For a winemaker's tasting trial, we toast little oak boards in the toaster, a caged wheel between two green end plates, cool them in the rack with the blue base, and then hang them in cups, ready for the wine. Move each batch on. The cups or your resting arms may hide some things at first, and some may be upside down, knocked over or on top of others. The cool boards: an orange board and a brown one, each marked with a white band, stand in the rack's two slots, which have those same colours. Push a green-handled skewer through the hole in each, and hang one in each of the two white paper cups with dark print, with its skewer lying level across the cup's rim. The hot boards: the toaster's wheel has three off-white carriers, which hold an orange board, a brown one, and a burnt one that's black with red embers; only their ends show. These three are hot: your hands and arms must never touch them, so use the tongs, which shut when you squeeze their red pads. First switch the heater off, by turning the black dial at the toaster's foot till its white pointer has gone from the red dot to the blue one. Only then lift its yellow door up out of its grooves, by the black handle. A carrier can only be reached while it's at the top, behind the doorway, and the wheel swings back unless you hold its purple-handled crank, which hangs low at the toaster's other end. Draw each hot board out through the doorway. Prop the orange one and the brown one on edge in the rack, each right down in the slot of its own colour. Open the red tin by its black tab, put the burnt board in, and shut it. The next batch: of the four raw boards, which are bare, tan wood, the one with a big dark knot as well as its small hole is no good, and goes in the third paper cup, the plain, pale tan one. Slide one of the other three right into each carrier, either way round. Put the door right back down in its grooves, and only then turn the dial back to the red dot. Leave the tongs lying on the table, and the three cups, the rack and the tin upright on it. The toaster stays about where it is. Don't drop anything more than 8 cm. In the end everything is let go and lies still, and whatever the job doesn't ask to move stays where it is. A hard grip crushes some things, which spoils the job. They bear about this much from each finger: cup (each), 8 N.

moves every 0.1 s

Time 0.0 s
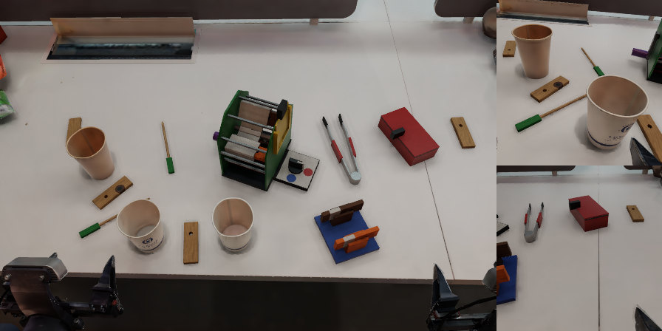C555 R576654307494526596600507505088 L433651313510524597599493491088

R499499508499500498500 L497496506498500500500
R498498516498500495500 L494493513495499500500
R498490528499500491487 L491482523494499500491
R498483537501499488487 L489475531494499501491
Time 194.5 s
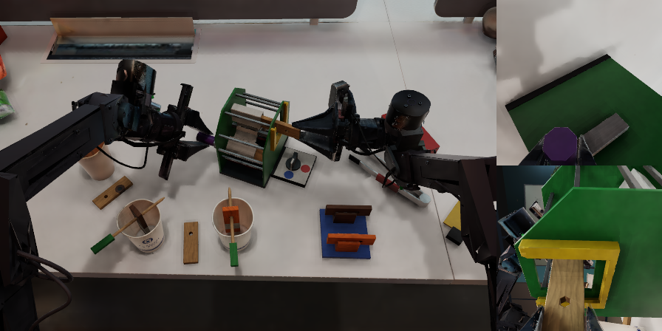C555 R517650371400499509499600500026 L476660377560572535531439573018

R507500497
R504500498
R500497503
R500496504
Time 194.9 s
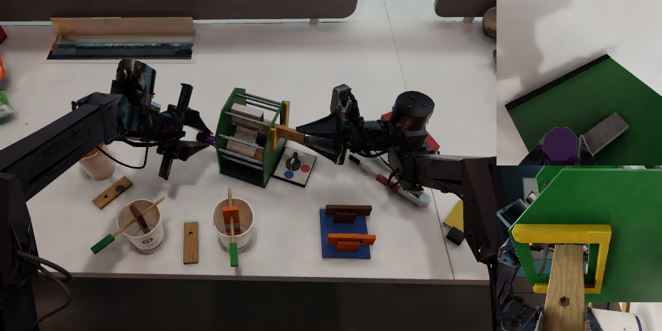C555 R518651369400500505500600498026 L476660377560572535531439573018

R500497504
R500497503
R500497502
R500497501
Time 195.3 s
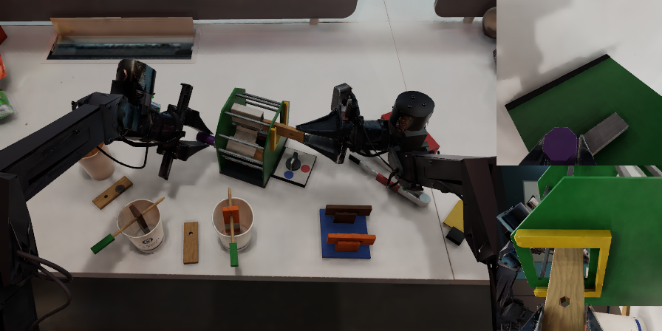C555 R518651370400500507500600498026 L476660377560572535531439573018

R500498501
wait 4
R501499500
R502498501
R502497501
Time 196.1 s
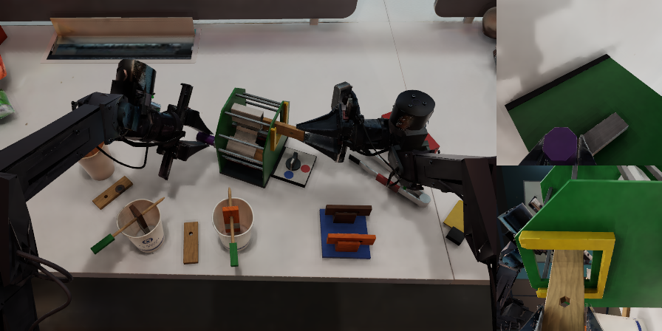C555 R519650370400500507500600499026 L476660377560572535531439573018

R503497501
R502498500
hold
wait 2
R498500500
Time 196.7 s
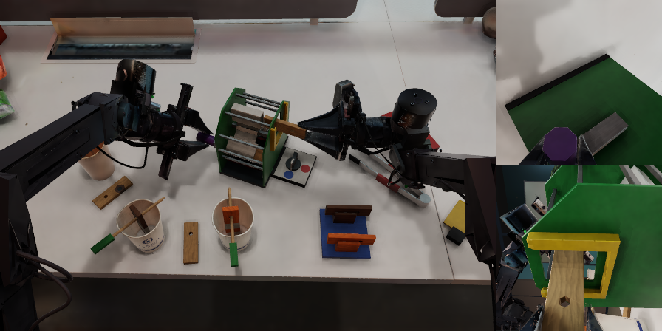C555 R519649370400500507500600500026 L476660377560572535531439573018

R496500501
R494501502
R493502502
R494503502
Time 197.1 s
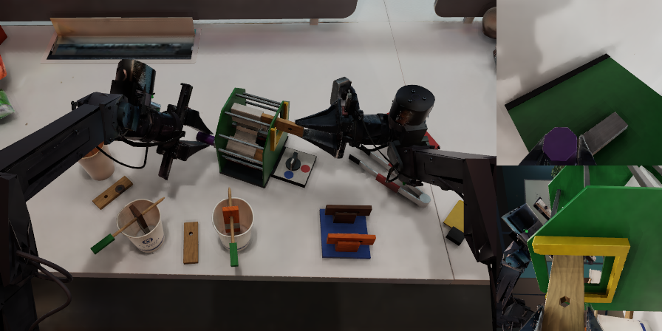C555 R518648371400500507500600500026 L476660377560572535531439573018

R494504503
R494504503
R495504502
R495504502
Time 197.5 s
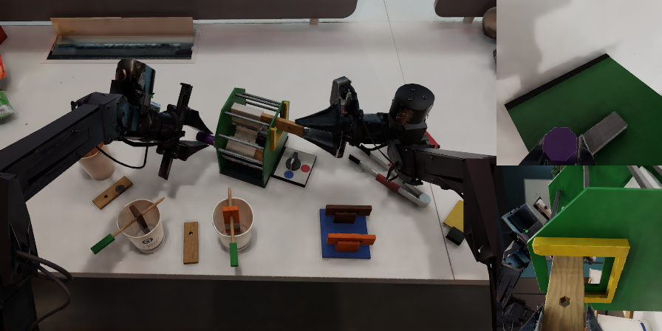C555 R518648371400500506500600500026 L476660377560572535531439573018

R495504502
R495504502
R495504502
R495503502
